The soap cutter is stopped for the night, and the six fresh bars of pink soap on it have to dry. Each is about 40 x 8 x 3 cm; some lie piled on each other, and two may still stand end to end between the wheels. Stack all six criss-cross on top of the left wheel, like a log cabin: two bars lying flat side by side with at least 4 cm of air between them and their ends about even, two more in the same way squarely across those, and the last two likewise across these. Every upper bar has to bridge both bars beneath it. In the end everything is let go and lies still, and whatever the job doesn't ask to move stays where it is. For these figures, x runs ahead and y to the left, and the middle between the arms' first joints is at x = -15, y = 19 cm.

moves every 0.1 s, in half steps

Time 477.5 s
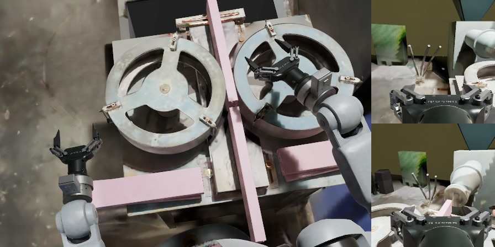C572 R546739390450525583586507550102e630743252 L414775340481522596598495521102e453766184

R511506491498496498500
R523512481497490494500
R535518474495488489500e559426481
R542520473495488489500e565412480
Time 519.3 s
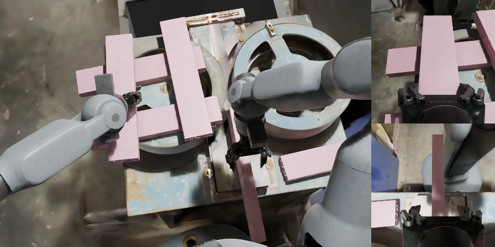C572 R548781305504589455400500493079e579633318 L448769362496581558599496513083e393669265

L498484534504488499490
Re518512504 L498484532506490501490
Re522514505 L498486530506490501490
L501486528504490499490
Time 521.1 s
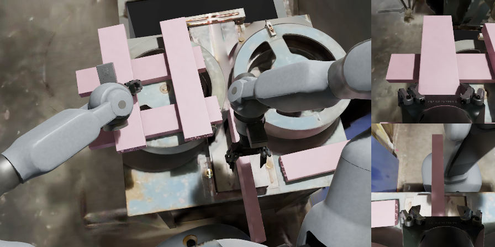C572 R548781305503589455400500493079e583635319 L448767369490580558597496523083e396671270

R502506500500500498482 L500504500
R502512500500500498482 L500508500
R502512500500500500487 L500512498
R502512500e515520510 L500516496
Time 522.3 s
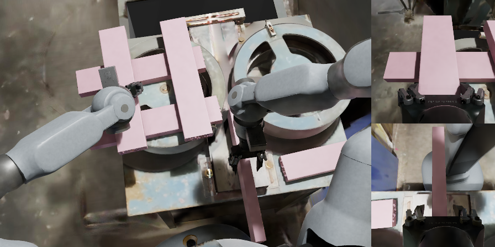C572 R548788305504589455400501494062e586643323 L448771369489580559597496523083e397673271

R500512502 L500516496
R502514502 L499518496
R500512500 L500518496
R500506500 L500520496
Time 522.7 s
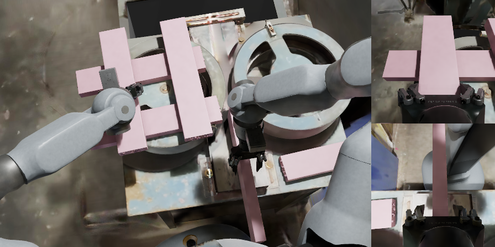C572 R549791305504589455400501493062e586645324 L448773369489580559597496523083e397674271

Re512512503 L500520498
Re514512504 L500520496
L500520496
L500522496
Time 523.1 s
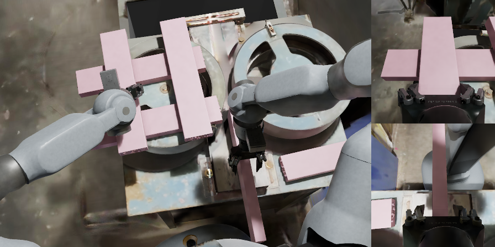C572 R548791305504589455400501493062e588646324 L448775369489579560597496523083e397675272

R500500500 L500500500
L500500500500500500490
hold
L500504498
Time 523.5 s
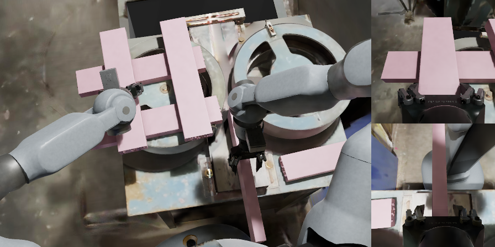C572 R548791305504589455400501493062e588646324 L448774370489579560597496523083e397675272

L503508494
L500508496
L500506496
L500504498
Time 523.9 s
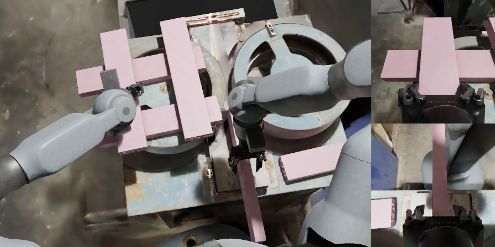C572 R548791305504589455400501493062e588646324 L448775369489579560597496523083e397675272

hold
hold
R500500500500500500460 L500502500500500500519
R500500500500500500460 L500502500500500500519
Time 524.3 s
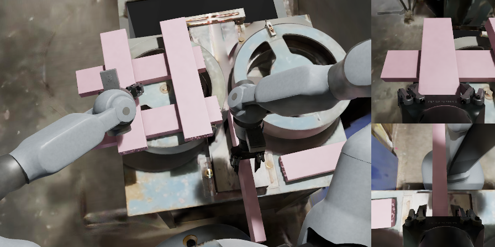C572 R548791305504589455400501493043e588646324 L448774370489579561597496523089e397675272

R500500500500500500460 L500502498500500500517
R500500500500500500467 L499510492498500500506
R500500500500500500470 L499510492
R500500500500500500470 L501508492
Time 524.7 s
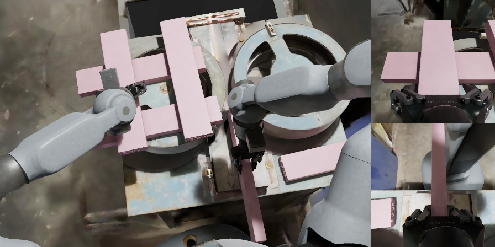C572 R548791305503589455400501493031e588646324 L448774370489579561597495523101e397675271

R500500500500500500470 L501506494
R500478504 L496484498
R497454506 L492464499
R493430509 L488454501
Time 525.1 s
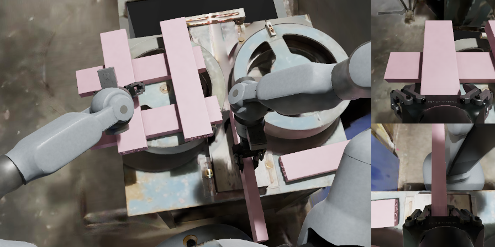C572 R549785305504589455400501493031e589642321 L447771369489579560597496523101e396673270

R491424511 L484460498
R493440511e530474473 L486476496
R490442515e537484474 L480478496
R486432516499504506490 L475476491
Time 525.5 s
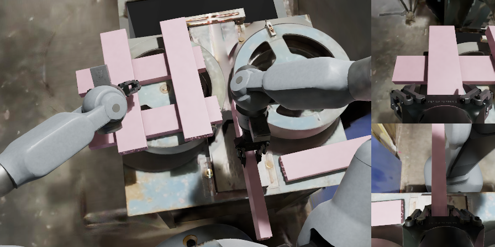C572 R549773307504589455400502494031e594637316 L443766368489579560597496523101e394671266

R483434522501504506490 L473476493
R485440536503506506490 L467486490e477508471
R489440541501508508490e545500475 L456496484e470514462
R487454537501508508490e552516484 L463500487
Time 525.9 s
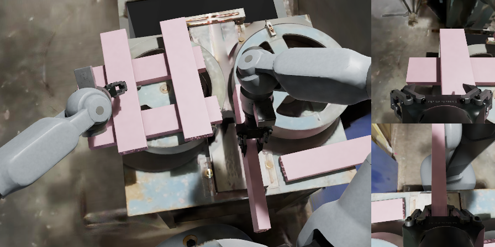C572 R547762313500589455400499498031e600634311 L435764366489579560597496524101e389671260

R482460546502510512490 L466502486
R477456554500512516490 L454502482
R484464550502512512490e541526491 L457502487
R483466554504514513490e549536496 L461500487
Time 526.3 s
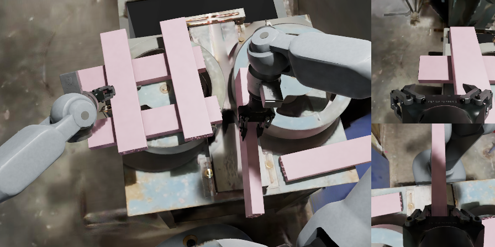C572 R545756321490589456400492506031e608638309 L427764363489579560597495523101e385672253

R475464553500516518490 L454502484
R476468547502512514490 L455502486
R476474549504514515490e531530498 L460502485
R463472552503518521490e538542499 L450500484
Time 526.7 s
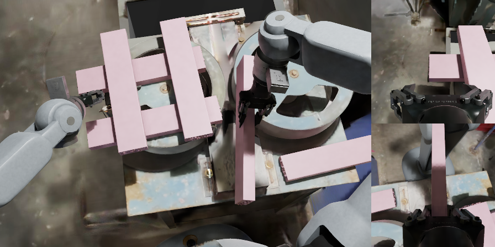C572 R542752329478588458403483515031e614643309 L418765360489579561597495523101e382673247

R446474560505526527490 L432506477
R439480555507528527490 L436504480
R434488548509528527490 L432504479
R432492546509528527490e535548494 L432504479
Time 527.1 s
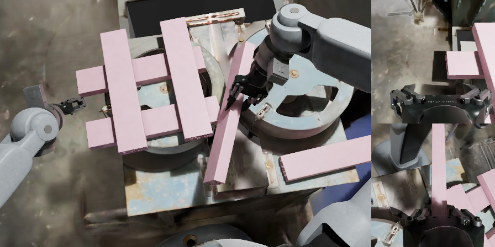C572 R531751340457585469411467532031e619650308 L405767355490579561597495523101e378674237

R428492541511528528490e537552495 L432504479
R425490539510528530490 L434502480
R425488539512528530490 L432502479
R427488539515528528490 L432504479
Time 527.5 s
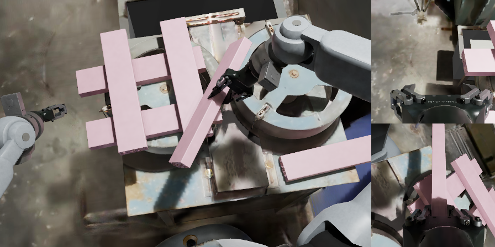C572 R517753348438577487427450546031e625658307 L392768350490579561597495523101e376675229

R429486539515526526490 L430504479
R427484537517526526490 L430504479
R427484539519526527490 L436508482
R427484537519526525490 L442512483
